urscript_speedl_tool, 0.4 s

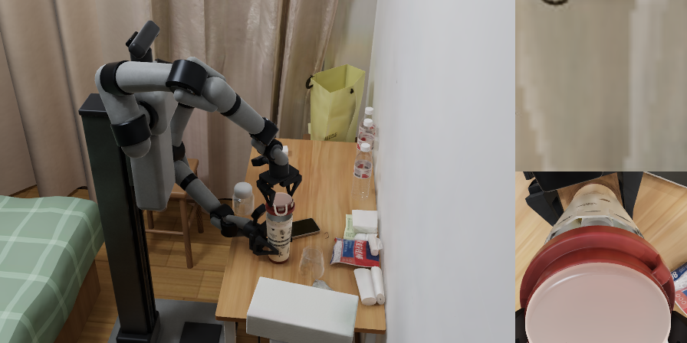R 66 1085 1446, 5 100 -1, 80 -3 60, 72. L 76 1259 1437, 80 0 -61, -61 0 -80, 70. Camera 1319, 0 56 83, 100 0 0

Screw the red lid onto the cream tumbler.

speedl(in_tool([0.003, 0.001, 0.022, 0.00, 0.01, 0.01]), a=5) # right
rq_move(167) # right
speedl(in_tool([0.000, 0.000, 0.000, 0.00, 0.00, 0.00]), a=5) # left
rq_move(170) # left
